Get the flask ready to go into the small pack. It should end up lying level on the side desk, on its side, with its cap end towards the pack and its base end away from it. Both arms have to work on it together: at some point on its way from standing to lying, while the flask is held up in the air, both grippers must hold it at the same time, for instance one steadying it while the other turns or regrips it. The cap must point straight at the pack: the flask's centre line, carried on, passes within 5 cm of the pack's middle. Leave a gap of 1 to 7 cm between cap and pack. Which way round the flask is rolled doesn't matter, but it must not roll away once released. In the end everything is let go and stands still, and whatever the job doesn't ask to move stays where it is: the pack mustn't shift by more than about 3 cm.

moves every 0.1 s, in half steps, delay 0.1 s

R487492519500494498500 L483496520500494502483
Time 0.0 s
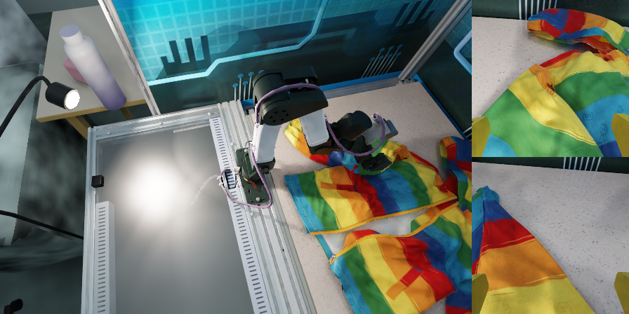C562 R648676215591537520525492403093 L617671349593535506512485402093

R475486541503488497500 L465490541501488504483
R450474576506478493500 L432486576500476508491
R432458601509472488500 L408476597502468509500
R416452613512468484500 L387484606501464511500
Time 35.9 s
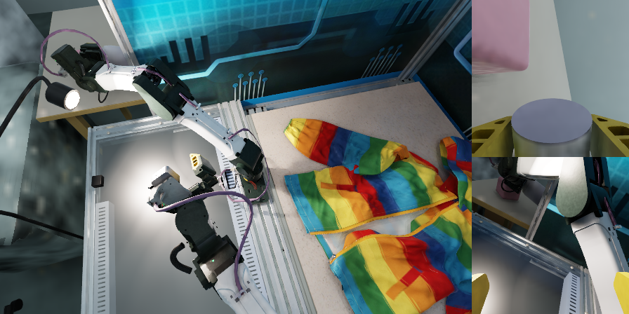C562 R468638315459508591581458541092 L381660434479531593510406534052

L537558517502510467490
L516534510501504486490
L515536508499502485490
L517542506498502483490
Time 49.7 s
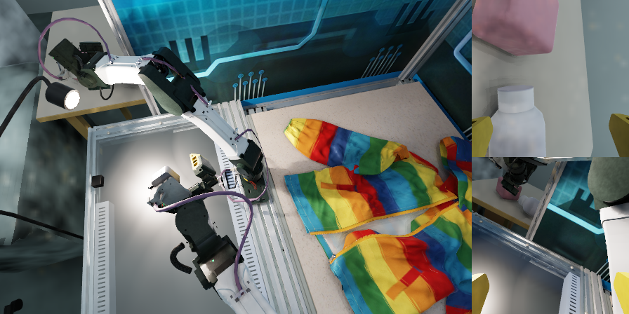C562 R468638315459508591581458541092 L386656421470549582502415552089

hold
hold
hold
hold
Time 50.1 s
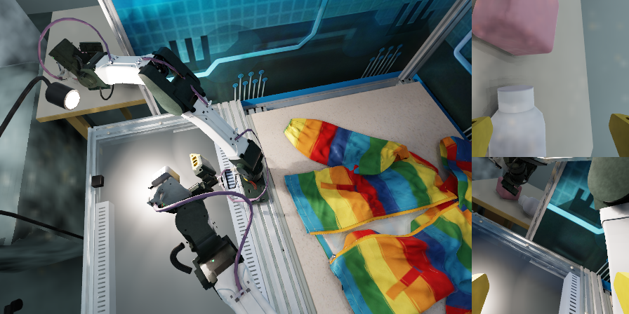C562 R468638315459508591581458541092 L386656421470549582502415552089

done
